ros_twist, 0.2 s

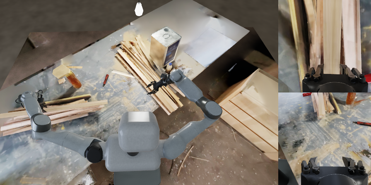R 506 -124 256, -3 70 -72, 100 3 0, 70. L 398 812 143, 7 14 -99, -99 -11 -9, 43. Camera -85 -38 1325, 47 -1 -88, -3 -100 -1

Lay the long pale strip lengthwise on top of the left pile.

right_twist: {linear: {x: 0.000, y: 0.000, z: 0.000}, angular: {x: 0.00, y: 0.00, z: 0.00}}
right_gripper: {position: 0.070}
left_twist: {linear: {x: 0.005, y: -0.005, z: 0.001}, angular: {x: 0.00, y: 0.00, z: 0.00}}
left_gripper: {position: 0.000}
